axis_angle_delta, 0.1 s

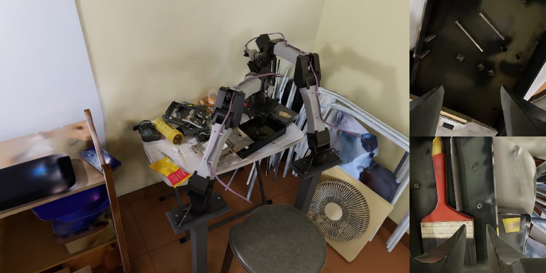R 512 -295 151, 51 15 -85, 26 -96 -1, 21. L 273 -149 106, 24 -37 -90, -84 -54 -1, 59. Camera -639 590 930, 69 -35 -63, -45 -89 0

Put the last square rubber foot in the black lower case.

done
